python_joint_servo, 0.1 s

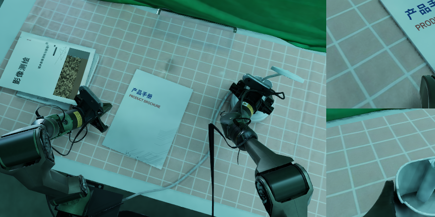R joints 36 121 -67 83 -46 -47, 480 -149 69, 83 -28 -48, -32 -95 1, 70. L joints 30 92 -20 85 -44 -27, 282 303 36, 64 -40 -66, -53 -85 0, 0. Camera 23 31 1032, 29 9 -95, 30 -96 0
right.servo_j([0.631, 2.120, -1.173, 1.453, -0.802, -0.828])
right.gripper.move(0.070)
left.servo_j([0.526, 1.606, -0.353, 1.482, -0.765, -0.466])
left.gripper.move(0.000)

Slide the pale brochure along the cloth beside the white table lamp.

right.servo_j([0.632, 2.048, -1.191, 1.533, -0.799, -0.945])
right.gripper.move(0.053)
left.servo_j([0.507, 1.711, -0.343, 1.349, -0.796, -0.303])
